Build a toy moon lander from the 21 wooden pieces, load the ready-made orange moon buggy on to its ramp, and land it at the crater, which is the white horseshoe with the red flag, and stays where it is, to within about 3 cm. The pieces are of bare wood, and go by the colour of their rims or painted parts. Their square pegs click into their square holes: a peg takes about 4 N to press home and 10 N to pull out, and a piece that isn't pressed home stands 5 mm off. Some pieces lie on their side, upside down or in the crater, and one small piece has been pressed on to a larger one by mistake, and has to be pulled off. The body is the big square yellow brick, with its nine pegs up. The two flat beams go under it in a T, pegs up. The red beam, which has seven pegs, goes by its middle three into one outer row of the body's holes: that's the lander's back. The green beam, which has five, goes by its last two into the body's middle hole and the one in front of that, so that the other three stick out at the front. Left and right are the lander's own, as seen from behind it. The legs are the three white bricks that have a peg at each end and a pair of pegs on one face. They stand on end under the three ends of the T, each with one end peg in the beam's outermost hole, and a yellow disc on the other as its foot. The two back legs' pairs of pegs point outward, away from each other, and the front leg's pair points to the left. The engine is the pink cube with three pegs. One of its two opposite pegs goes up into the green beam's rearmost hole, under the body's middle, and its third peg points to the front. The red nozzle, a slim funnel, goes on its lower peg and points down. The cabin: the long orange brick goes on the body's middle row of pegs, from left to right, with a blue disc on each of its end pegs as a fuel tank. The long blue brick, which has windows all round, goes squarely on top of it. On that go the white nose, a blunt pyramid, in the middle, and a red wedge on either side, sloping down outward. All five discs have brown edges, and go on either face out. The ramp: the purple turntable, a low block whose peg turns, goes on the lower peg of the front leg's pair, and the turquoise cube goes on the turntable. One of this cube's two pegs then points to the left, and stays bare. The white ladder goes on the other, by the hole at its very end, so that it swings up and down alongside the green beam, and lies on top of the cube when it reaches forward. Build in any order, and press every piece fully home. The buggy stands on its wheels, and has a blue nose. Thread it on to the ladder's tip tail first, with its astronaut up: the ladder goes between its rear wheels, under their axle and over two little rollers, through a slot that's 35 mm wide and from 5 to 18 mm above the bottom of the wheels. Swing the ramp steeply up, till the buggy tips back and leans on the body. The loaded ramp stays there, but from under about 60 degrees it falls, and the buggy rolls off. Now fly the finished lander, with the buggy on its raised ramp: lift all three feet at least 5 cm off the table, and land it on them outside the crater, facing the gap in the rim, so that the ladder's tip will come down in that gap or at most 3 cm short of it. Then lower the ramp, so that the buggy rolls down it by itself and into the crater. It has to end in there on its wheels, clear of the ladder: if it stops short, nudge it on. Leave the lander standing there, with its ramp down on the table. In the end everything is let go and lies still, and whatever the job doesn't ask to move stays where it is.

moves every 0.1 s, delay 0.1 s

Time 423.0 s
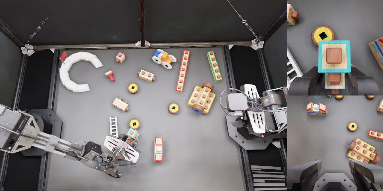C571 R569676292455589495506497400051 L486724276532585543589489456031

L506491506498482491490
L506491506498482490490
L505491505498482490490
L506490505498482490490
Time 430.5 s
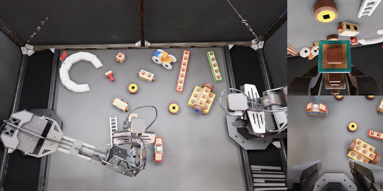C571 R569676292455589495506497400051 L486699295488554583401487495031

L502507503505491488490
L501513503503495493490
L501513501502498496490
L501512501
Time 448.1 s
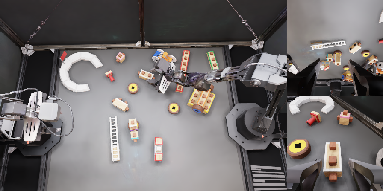C571 R501728354419548533462498408051 L428672285541591503496499600051

R490491501 L504502500
R489491502 L504500499
R489491502 L504500500
R490489501 L504501499
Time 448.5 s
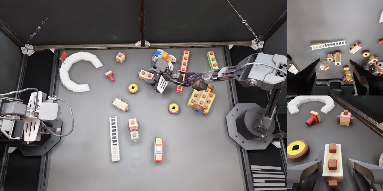C571 R498729355419548533462498408051 L428672285541591503496499600051

R492487501 L504500499
R494488499 L504501499
R496487499 L504502499
R496488498 L504501499
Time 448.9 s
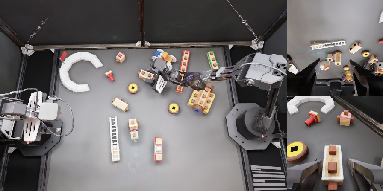C571 R497730355419549533462498408051 L428672285541591503496499600051

R496487498 L503502499
R496487499 L504501499
R496488498 L504501499
R496487499 L504502499
R496487498 L504501499
R496488497 L504501499
R496487498 L504502499
R496487498 L504502499
R496487499 L504501499
R495487498502499502500 L504501499
R496487498 L504501500
R495487498501499502460 L504501500
R496487498501499503460 L504501499
R495486498502499503462 L504501499
R496486499501500503470 L504501499
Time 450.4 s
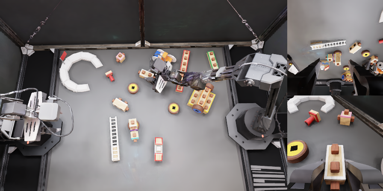C571 R497730355419549533462499407031 L428672285541591503496499600051

R495485499501500503470 L504501499
R497487499501500503470 L504501499
R496486498501499503490 L504501499
R496487498501499503490 L504501499
R496486499501499503490 L504502499
R496486500502500503490 L504502499
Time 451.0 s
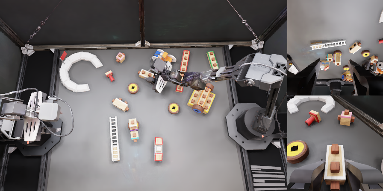C571 R497730355419549532462498407031 L428672285541591503496499600051

R497487500501500503490 L504501499
R496486500501500503490 L504502499
R496486499502499503490 L504502499
R496486499501500503490 L504501500
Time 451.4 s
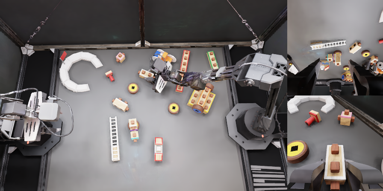C571 R497730355419549532462498408031 L428672285541591503496499600051

R496487498 L504501499
R496487499 L504501499
R496487498 L504501499
R496486499502499503490 L504501499
R496486499502499503490 L504501500
R496486499501500503490 L504501499
R496487499 L504501499
R496487498 L504501499
R496486500502499503490 L504501499
R496486499502499502490 L504502499
R495485499502499503490 L504501499
R496486499501499503490 L504501499
R498474503501501503490 L504501499
R499462508501503504490 L504501500
R504456519499508504490 L504501499
R507453527496513505490 L504501499
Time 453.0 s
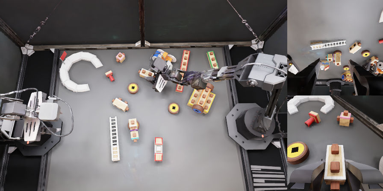C571 R498727356420550533461498408031 L428672285541591503496499600051

R514456531493517505490 L504501499
R516455532492518506490 L504501499
R517454530491518507490 L504501499
R517454526490518507490 L504502499
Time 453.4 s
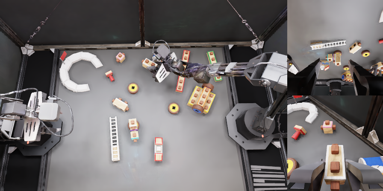C571 R502719365427553542445489417031 L428672285541591503496499600051

R518454523489517507490 L505501499
R518452520489517507490 L504501499
R519451517489516508490 L504501499
R518452513488515509490 L504501499
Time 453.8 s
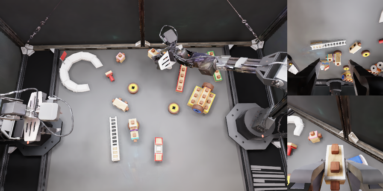C571 R509710372434559548430475433031 L428672285541591503496499600051

R517451509487514510490 L504502500
R517450507487513511490 L504502499
R516450502487512511490 L504501499
R514452498487510510490 L504501499
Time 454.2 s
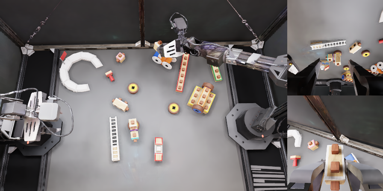C571 R515700374439564547422460452031 L428672285541591503496499600051

R511459491486509509490 L504502499
R509465486485507508490 L504501499
R504481479483505504490 L504501499
R498493472482503502490 L504502499
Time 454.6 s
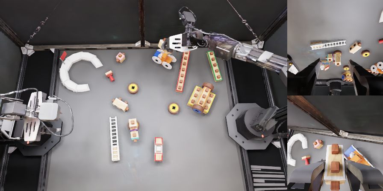C571 R519694370440570539420447471031 L428672285541591503496499600051

R497501467482501500490 L504502499
R496505465482501499490 L504502499
R496507462482500497490 L504501499
R497509460481500496490 L504501499
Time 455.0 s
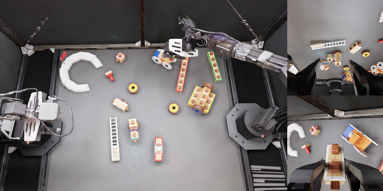C571 R520698358444580523417446487031 L428672285541591503496499600051

R498507460482500495490 L504501500
R500506460482500495490 L504501499
R501506459483500494490 L504501499
R505507459483500493490 L504501499
